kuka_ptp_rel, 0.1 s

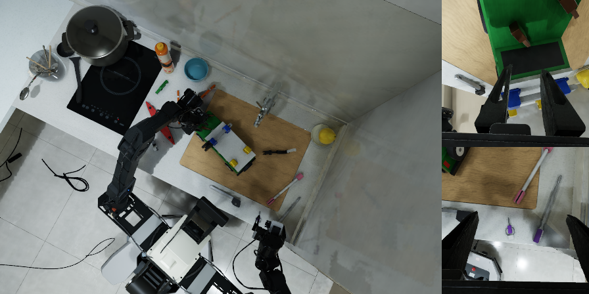R joints 50 59 -40 0 -34 2, 295 -202 200, 66 24 -71, 34 -94 -1, 93. L joints -2 95 -94 44 -22 -88, 415 253 137, 21 -42 -88, 96 -8 27, 28. Camera 237 8 1458, 12 10 -99, 65 -76 1

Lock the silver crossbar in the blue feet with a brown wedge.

R: GRIP(92.7)
L: PTP_REL {A1 1.33, A2 -0.05, A3 1.05, A4 -0.64, A5 -1.98, A6 -2.91}
L: GRIP(27.7)
